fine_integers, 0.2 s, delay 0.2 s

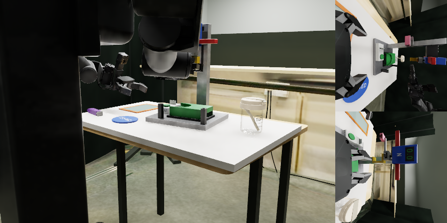R 275 -106 211, 97 17 -14, 17 -98 0, 39. L 311 207 90, 15 -93 -35, -99 -17 1, 106. Camera -553 -718 276, 73 65 -21, 67 -75 0
27510,-10574,21124,-22859,-2005,-19775,3932,31129,20724,8974,16096,-13537,11130,10607

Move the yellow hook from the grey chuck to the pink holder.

27283,-9176,21846,-22780,-1987,-19849,3840,31110,20737,8952,16094,-13537,11128,10656
